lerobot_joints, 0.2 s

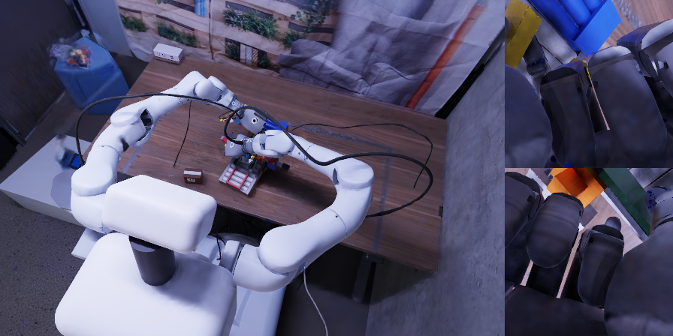R joints 27 -38 -108 -97 -52 22 5, 499 64 86, 42 -2 -91, -18 -98 -6, 27, tips -50 -146 239, -47 -182 239, -19 -136 143, 4 -133 146, 21 -137 140. L joints -12 28 70 -63 106 -53 32, 638 43 101, 65 7 -75, 4 -100 -5, 10, tips -76 156 213, -76 175 214, -35 142 113, -14 142 110, 7 145 107. Camera -170 -242 1221, 48 18 -86, 34 -94 0
{"right_j1.pos": 27.3, "right_j2.pos": -38.1, "right_j3.pos": -107.8, "right_j4.pos": -97.2, "right_j5.pos": -51.9, "right_j6.pos": 21.8, "right_j7.pos": 5.1, "right_grip.pos": 29, "right_thumb_x.pos": -49.5, "right_thumb_y.pos": -145.8, "right_thumb_z.pos": 238.7, "right_index_x.pos": -46.7, "right_index_y.pos": -182.5, "right_index_z.pos": 239.4, "right_middle_x.pos": -18.9, "right_middle_y.pos": -135.5, "right_middle_z.pos": 143.4, "right_ring_x.pos": 4.3, "right_ring_y.pos": -132.6, "right_ring_z.pos": 146.3, "right_little_x.pos": 21.1, "right_little_y.pos": -136.9, "right_little_z.pos": 139.7, "left_j1.pos": -11.6, "left_j2.pos": 27.8, "left_j3.pos": 69.6, "left_j4.pos": -62.7, "left_j5.pos": 106.0, "left_j6.pos": -52.6, "left_j7.pos": 32.5, "left_grip.pos": 10, "left_thumb_x.pos": -75.9, "left_thumb_y.pos": 156.0, "left_thumb_z.pos": 212.8, "left_index_x.pos": -76.0, "left_index_y.pos": 175.0, "left_index_z.pos": 214.0, "left_middle_x.pos": -35.1, "left_middle_y.pos": 141.8, "left_middle_z.pos": 113.4, "left_ring_x.pos": -13.9, "left_ring_y.pos": 141.7, "left_ring_z.pos": 109.6, "left_little_x.pos": 7.1, "left_little_y.pos": 145.1, "left_little_z.pos": 107.1}

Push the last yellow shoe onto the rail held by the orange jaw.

{"right_j1.pos": 26.7, "right_j2.pos": -37.5, "right_j3.pos": -108.0, "right_j4.pos": -96.0, "right_j5.pos": -52.4, "right_j6.pos": 21.8, "right_j7.pos": 4.4, "right_grip.pos": 28, "right_thumb_x.pos": -49.5, "right_thumb_y.pos": -145.8, "right_thumb_z.pos": 238.7, "right_index_x.pos": -46.7, "right_index_y.pos": -182.5, "right_index_z.pos": 239.4, "right_middle_x.pos": -18.9, "right_middle_y.pos": -135.4, "right_middle_z.pos": 143.7, "right_ring_x.pos": 4.3, "right_ring_y.pos": -132.6, "right_ring_z.pos": 146.3, "right_little_x.pos": 21.1, "right_little_y.pos": -136.9, "right_little_z.pos": 139.7, "left_j1.pos": -11.6, "left_j2.pos": 27.8, "left_j3.pos": 69.6, "left_j4.pos": -62.7, "left_j5.pos": 106.0, "left_j6.pos": -52.6, "left_j7.pos": 32.5, "left_grip.pos": 0, "left_thumb_x.pos": -75.9, "left_thumb_y.pos": 156.0, "left_thumb_z.pos": 212.8, "left_index_x.pos": -76.1, "left_index_y.pos": 175.3, "left_index_z.pos": 214.1, "left_middle_x.pos": -35.1, "left_middle_y.pos": 141.7, "left_middle_z.pos": 113.6, "left_ring_x.pos": -13.9, "left_ring_y.pos": 141.7, "left_ring_z.pos": 109.6, "left_little_x.pos": 7.1, "left_little_y.pos": 145.0, "left_little_z.pos": 107.1}
